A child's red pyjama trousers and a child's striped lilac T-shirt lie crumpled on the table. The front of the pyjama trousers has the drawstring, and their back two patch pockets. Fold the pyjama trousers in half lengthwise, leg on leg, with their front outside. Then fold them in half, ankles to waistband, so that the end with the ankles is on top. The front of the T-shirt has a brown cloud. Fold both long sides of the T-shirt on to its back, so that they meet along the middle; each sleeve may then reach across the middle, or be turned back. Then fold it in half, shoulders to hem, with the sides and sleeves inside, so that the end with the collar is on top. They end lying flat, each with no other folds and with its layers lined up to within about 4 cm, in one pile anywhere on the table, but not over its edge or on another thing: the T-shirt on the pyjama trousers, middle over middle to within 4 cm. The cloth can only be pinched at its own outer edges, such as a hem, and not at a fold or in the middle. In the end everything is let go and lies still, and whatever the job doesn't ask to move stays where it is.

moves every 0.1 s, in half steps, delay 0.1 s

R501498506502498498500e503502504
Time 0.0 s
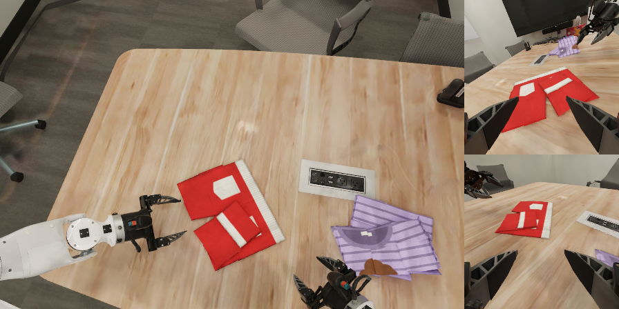C562 R546744290451558565582506556082e530716188 L462739325587539530522525406083e364658267

R503494524507496492500e513504512
R505484552513492485500e527510523
R504474577520488477500e542512536
R505460601528484470500e555514548
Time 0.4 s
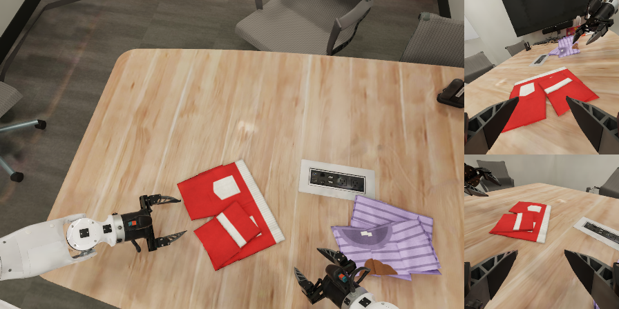C562 R547742298453557567580496560082e534717191 L462739325587539530522525406083e364658267

R502444616535482462500e566510560
R497426629540478457500e576506570
R486406636545476454500e586496580
R480390637550476449500e591484585
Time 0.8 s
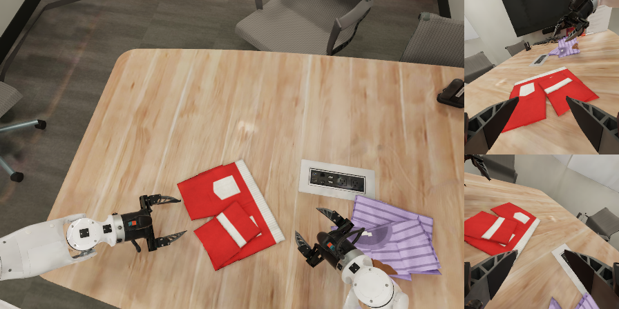C562 R547729322459551576565458564082e548718203 L462739325587539530522525406083e364658267

R470378629554472446500e596470588
R461368616558470443500e598454588
R453366600558470443500e599436583
R449372578557468441500e595420574
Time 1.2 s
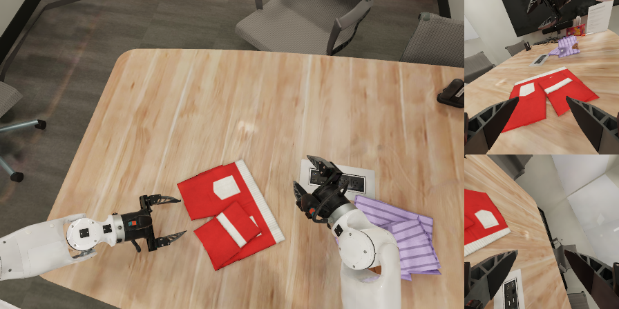C562 R540703348460534585527415546082e568711220 L462739325587539530522525406083e364658267

R454384555555466441500e590406561
R464400534549466443500e583394546
R483420516542468446500e574386529
R504438501536472449500e563384509
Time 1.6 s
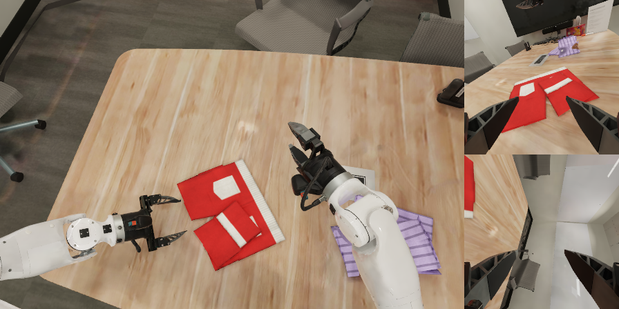C562 R531679358449519584480402510082e586691231 L462739325587539530522525406083e364658267

R530456488529474451500e553384489
R552468475522478457500e543390471
R576474464515484464500e531400453
R594478452508488470500e520412441
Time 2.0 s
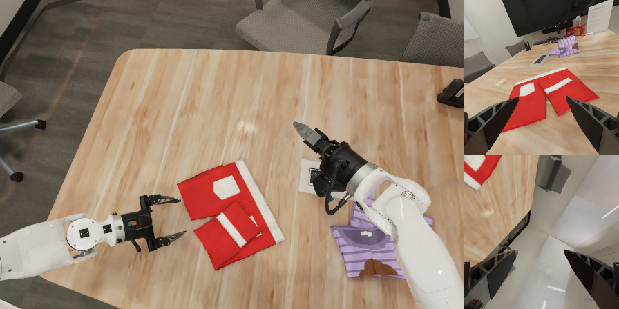C562 R538670354440521577450415484082e596668228 L462739325587539530522525406083e364658267

R607478443503494477500e510426432
R611480436501498485500e503440426
R608480430500500492500e497456425
R601482428500504498500e491472426
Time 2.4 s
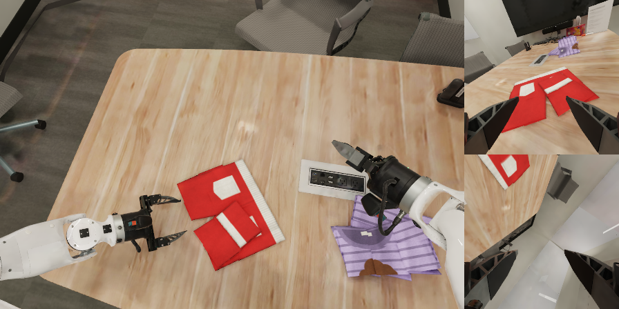C562 R558666341439528574440423479082e598654214 L462739325587539530522525406083e364658267

R591482428499506504500e488482431
R578486433499506506500e485492440
R563488442499506506500e485500450
R547490451500504508500e487504460
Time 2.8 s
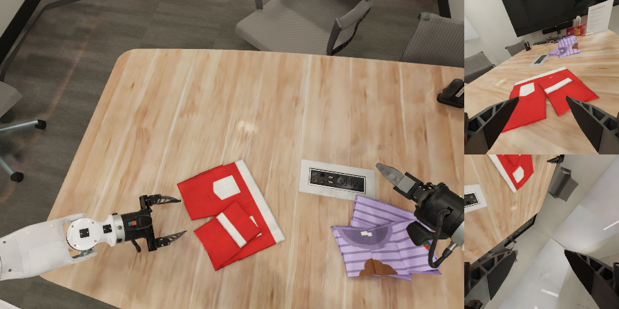C562 R576663326441527576441421482082e596650201 L462739325587539530522525406083e364658267

R533492464501504506500e490504471
R520496479e494504483
R506498491e499502494
hold
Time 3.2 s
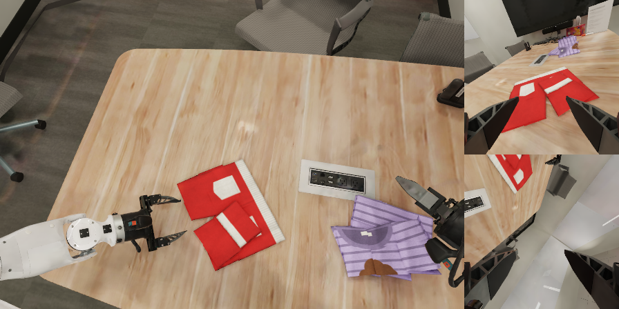C562 R582662320441525577443419483082e594651195 L462739325587539530522525406083e364658267

hold
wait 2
L504500499e501500504
L515502501500506502500e505500515
L531504500501516504500e513502534
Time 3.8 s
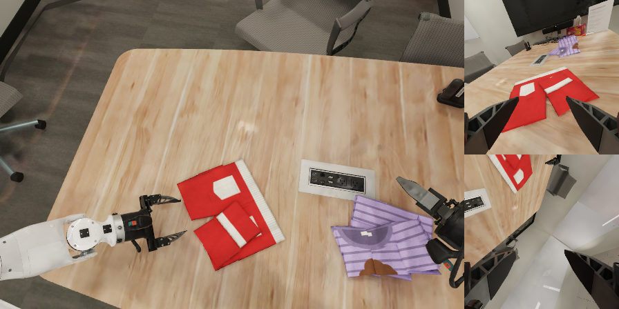C562 R582662320441525577443419483082e594651195 L462739325587539530521525405083e365658268

L544504503502522508500e523500550
L557504507502528512500e532498563
L566506503503532514500e542494573
L573504505506536517500e554488583
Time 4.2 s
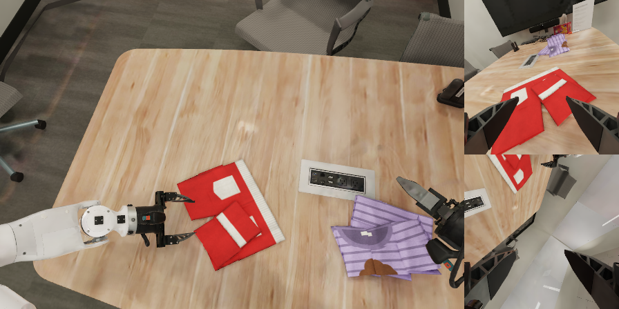C562 R582662320441525577443419483082e594651195 L472740325588545515503526404083e370657278

L574502503506540521500e565478586
L577498504507542525500e578470588
L575496505510544529500e591462583
L573492505512544530500e602454577
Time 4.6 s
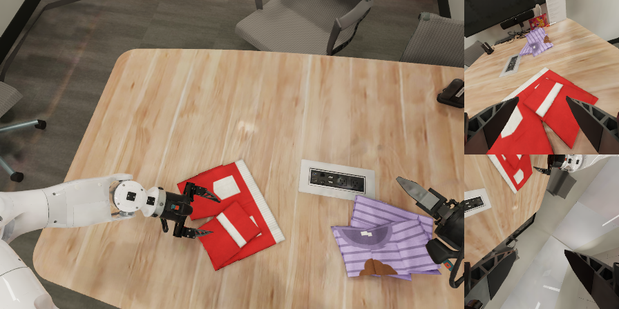C562 R582662319441525577443419483082e594651195 L486741325581558493472528408083e384652294

L569488508515542534500e612446566
L565484509518540537500e620438555
L561480510520538537500e623434540
L555476509520536539500e628432524
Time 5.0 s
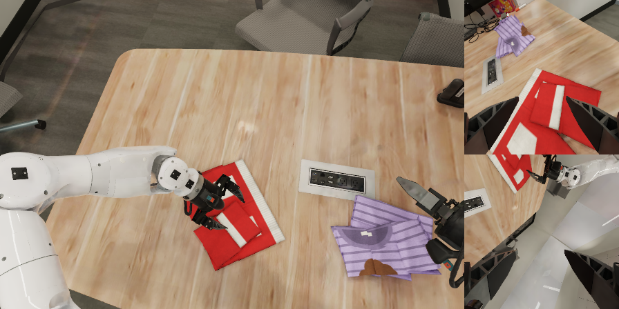C562 R582662319441525577443419483082e594651195 L500738326560578479440525424083e406641306

L549472508523532540500e626434508
L547468509524528538500e622438495
L542466505522524536500e617442482
L538466504522522534500e609450473
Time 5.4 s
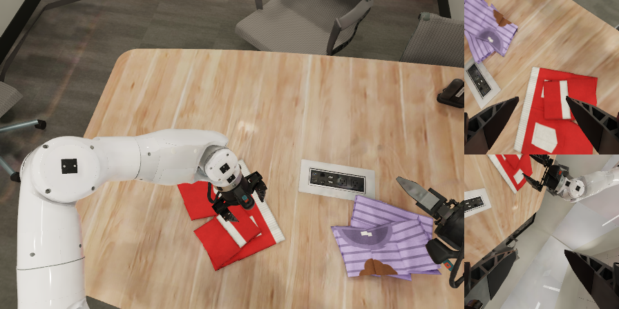C562 R582662319441525577443419483082e594651195 L509732327531593482419515443083e430628308

L533466503523518532500e597456467
L529470500522514528500e584464464
L524474499519512523500e570472465
L520480498514508518500e557480470
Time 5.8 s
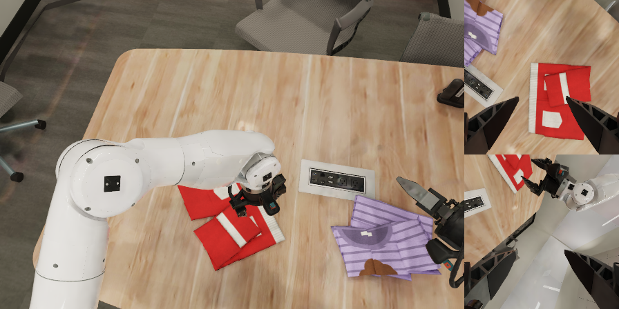C562 R582662319441525577443419483082e594651195 L515726327509599494411505454083e448620302

L514484499511506514500e542486475
L506490501508504509500e523492485
L502496502e509496494
hold
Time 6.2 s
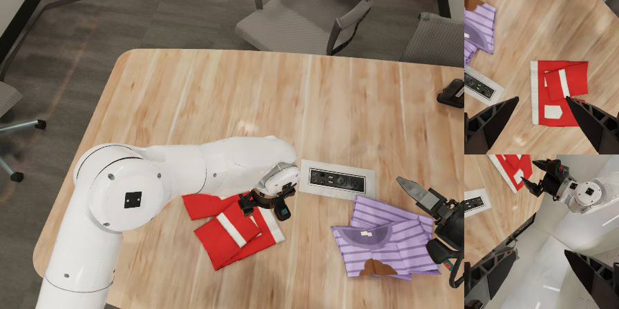C562 R582662319441525577443419483082e594651195 L518724327500600500409500458083e456618298

hold
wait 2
L510520498500500500490
L522542495500500500490
L527558490498500500484
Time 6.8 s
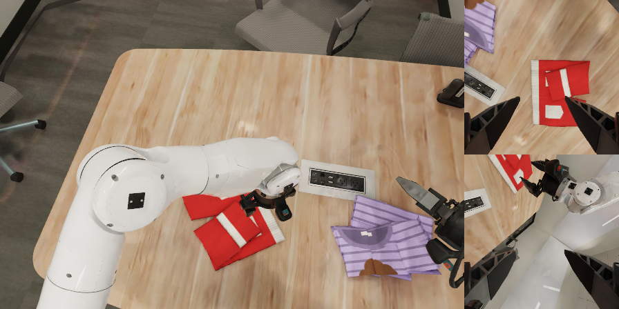C562 R582662319441525577443419483082e594651195 L519726327500600500409500458077e458619298

L527556490500500500489
L527554490500500500484
L527554490500500500489e519554514
L525552493500500500485e515556515
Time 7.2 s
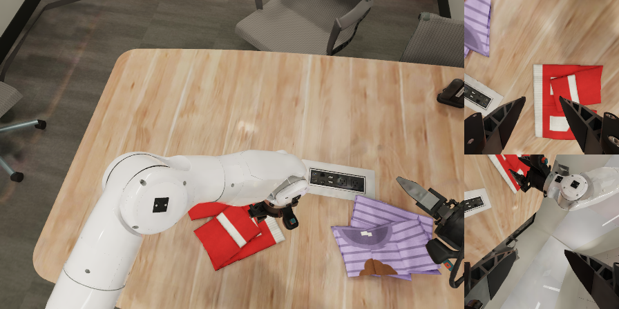C562 R582662319441525577443419483082e594651195 L524737325500600501409500458057e464627299

L524544489498500498490
L521534492498500500494
L511520496
L507516496500500500490e498524509
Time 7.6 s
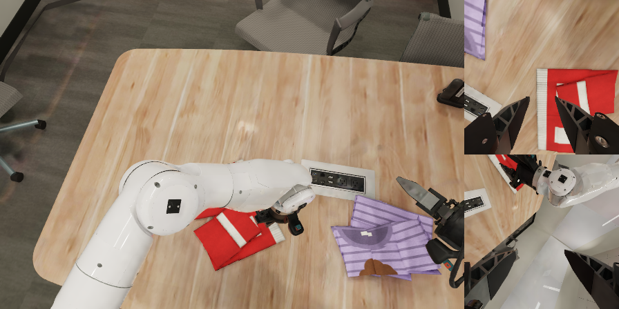C562 R582662319441525577443419483082e594651195 L528745324500600500409500458044e466636301

L508516498500500498490e494526511
L511518492498498498494
L508514498
L507512496
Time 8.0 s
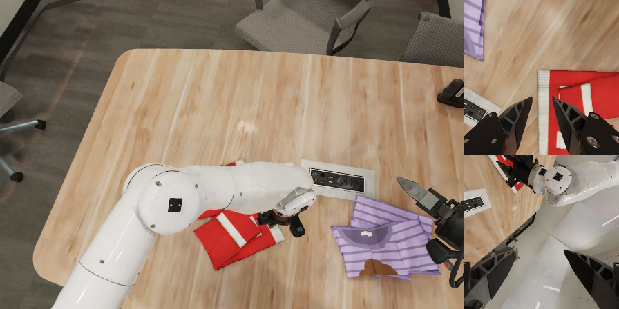C562 R582662319441525577443419483082e594651195 L530748324500600500409500457034e467640302

L505512497e495522507
L505512497e492524510
L507512494
L504506497
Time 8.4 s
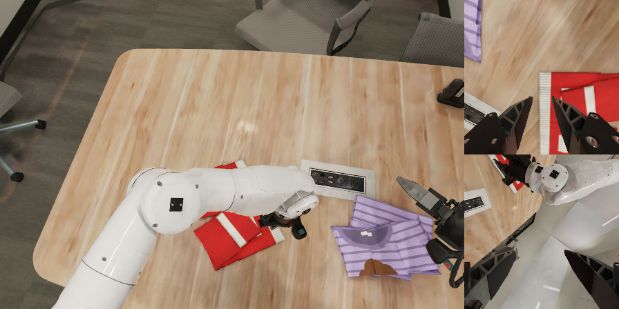C562 R582662319441525577443419483082e594651195 L531750323499600501409500458034e467644302

hold
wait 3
L504522499
L504540499500502500500
L502532500
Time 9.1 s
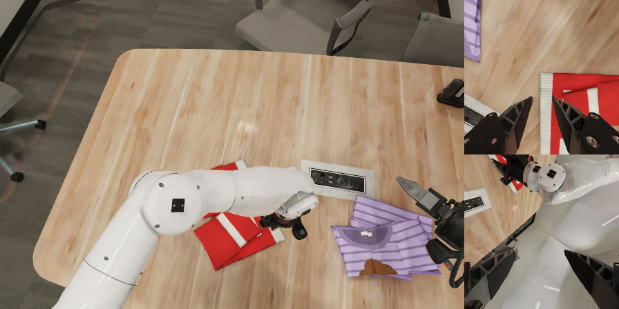C562 R582662319441525577443419483082e594651195 L531753323500600500409500457034e467646302

L502526500
L504526501500502498500e497532505
L502526500e495534505
L502518500
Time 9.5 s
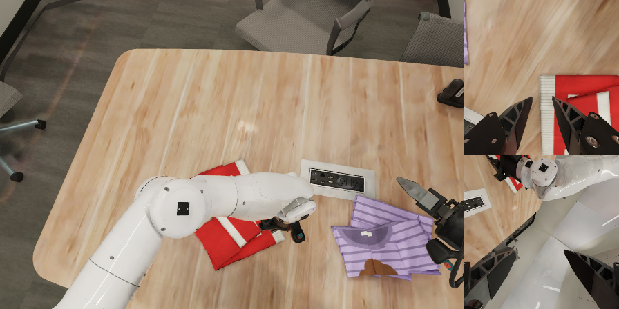C562 R582662319441525577443419483082e594651195 L532759323500600501409500459034e468651302

L500514502
L500512500
L500512500
L500512500e496522501
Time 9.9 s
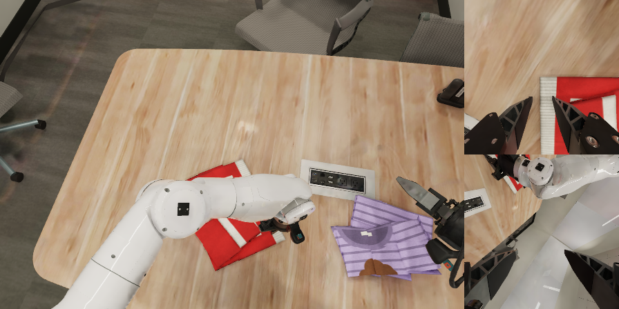C562 R582662319441525577443419483082e594651195 L532762323500600500409500459034e468655302

L500514500e495524503
L502510498
L500504502500500500466
L498502502500500500466
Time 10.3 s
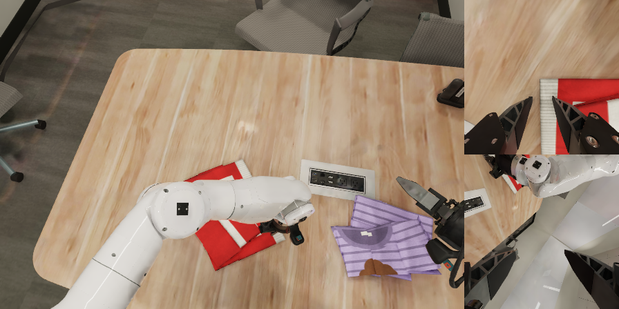C562 R582662319441525577443419483082e594651195 L532764323500600500409500459027e467658302

L500500500500500500480
L500500500500500500489
L500500500500500500489
L500500500500500500489
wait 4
L491472498
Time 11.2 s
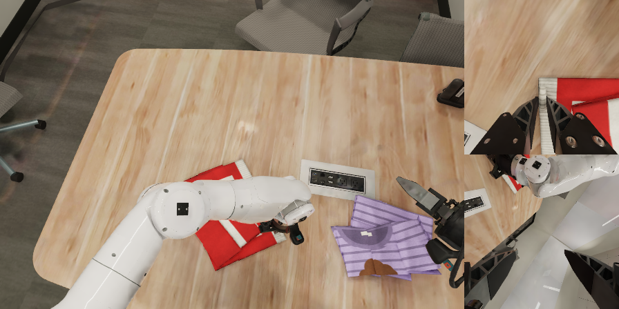C562 R582662319441525577443419483082e594651195 L532764323500600500409500459012e467657303

L484442493
L483426495
L482428492
L489456496
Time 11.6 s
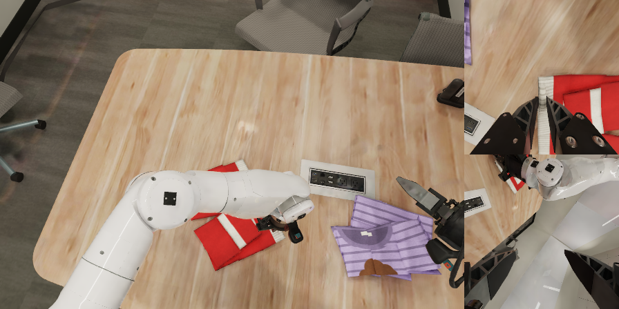C562 R582662319441525577443419483082e594651195 L529753322500600500409500459012e463649305

L496486499
hold
hold
hold
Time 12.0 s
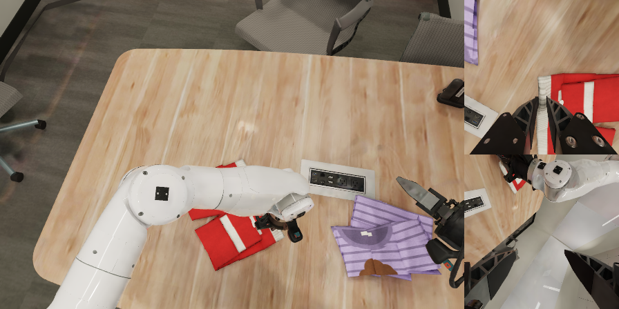C562 R582662319441525577443419483082e594651195 L529750321500600500409501459012e461646305

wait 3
L499498506502502500490e500498500
L494492522508508500490e494492501
L488482541516516499490e486480503
L484472559522524497490e477470505
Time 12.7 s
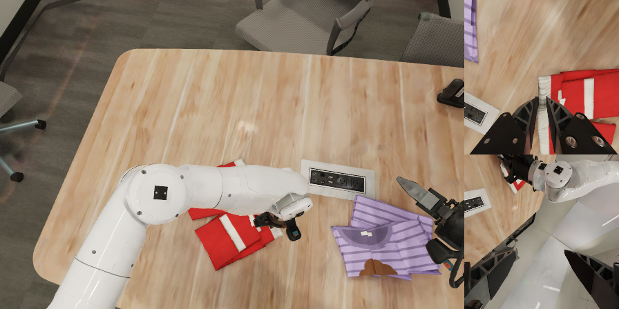C562 R582662319441525577443419483082e594651195 L528749324501600504407502463012e460644306

L480460570528532498490e471462506
L479450574532538497490e464454503
L481440574534544497490e458446503
L479430568537548500490e453444500
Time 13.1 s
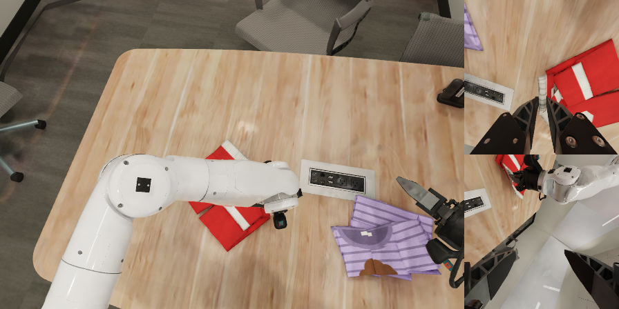C562 R582662319441525577443419483082e594651195 L524740339507597525401510488012e454636306

L479424556537550502490e450440494
L480420541533554503490e445438489
L479420527532556506490e442438486
L480422510530556508490e441440482
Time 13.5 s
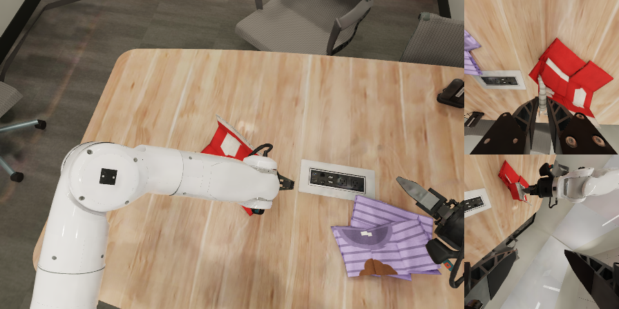C562 R582662319441525577443419483082e594651195 L521724350519587544405506529012e444624305

L478430492527556511490e442444477
L478436482525554511490e443450473
L474444475521548512490e445454473
L475454467519544514490e449460472
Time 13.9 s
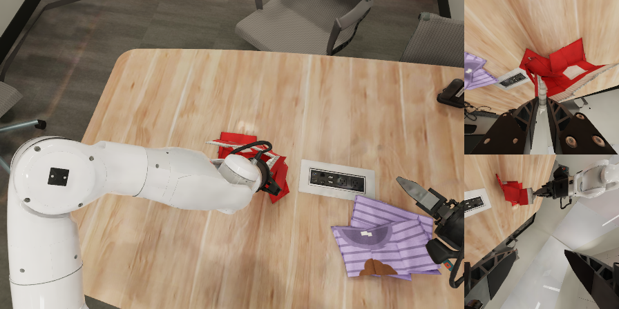C562 R582662319441525577443419483082e594651195 L517710348533580551424491564012e432614301

L475462467517540513490e455468473
L477470466515534511490e460474476
L478478472513526512490e469480478
L485486477508520509490e478486484
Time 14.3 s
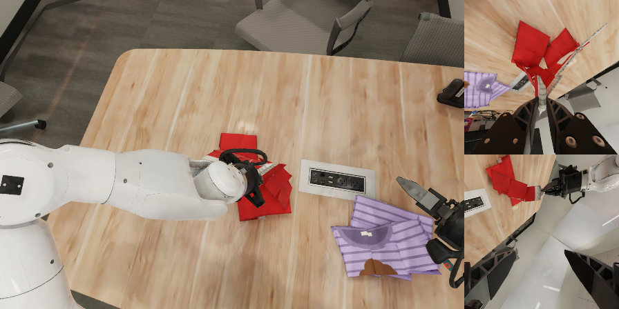C562 R582662319441525577443419483082e594651195 L513702342540577550445476580012e424607295

L489492488505512505490e486492491
L493496495e495496495
hold
hold
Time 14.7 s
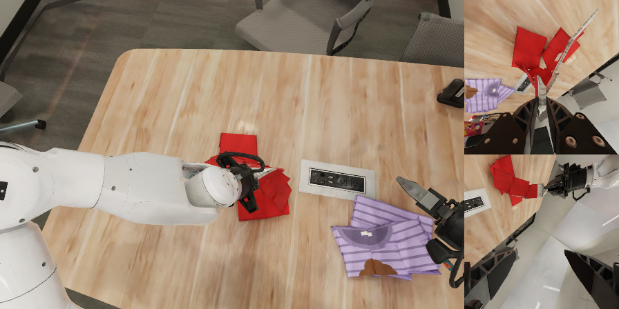C562 R582662319441525577443419483082e594651195 L511701339541576550452472583012e421606294

hold
hold
L503498504e502498500
L510490508502504500490e505496497
